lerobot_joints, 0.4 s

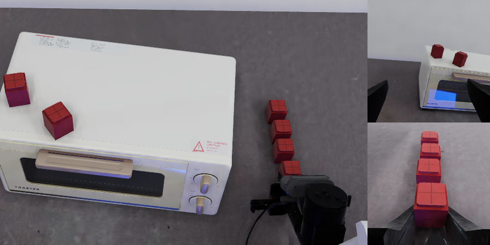R joints -1 115 42 50 -2 0, 475 -304 18, 89 2 -46, 2 -100 0, 31. L joints 2 16 23 -7 14 -11, 244 265 273, 97 -23 -4, -22 -95 20, 93. Camera -2 -6 921, 55 -10 -83, -5 -99 9
{"right_j1.pos": -0.9, "right_j2.pos": 115.4, "right_j3.pos": 41.6, "right_j4.pos": 50.0, "right_j5.pos": -1.7, "right_j6.pos": 0.0, "right_grip.pos": 33, "left_j1.pos": 1.7, "left_j2.pos": 16.3, "left_j3.pos": 22.6, "left_j4.pos": -7.2, "left_j5.pos": 14.0, "left_j6.pos": -11.1, "left_grip.pos": 99}

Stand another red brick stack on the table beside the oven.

{"right_j1.pos": -0.9, "right_j2.pos": 118.2, "right_j3.pos": 41.8, "right_j4.pos": 53.3, "right_j5.pos": -1.5, "right_j6.pos": 0.1, "right_grip.pos": 0, "left_j1.pos": 1.7, "left_j2.pos": 16.3, "left_j3.pos": 22.6, "left_j4.pos": -7.2, "left_j5.pos": 14.0, "left_j6.pos": -11.1, "left_grip.pos": 99}
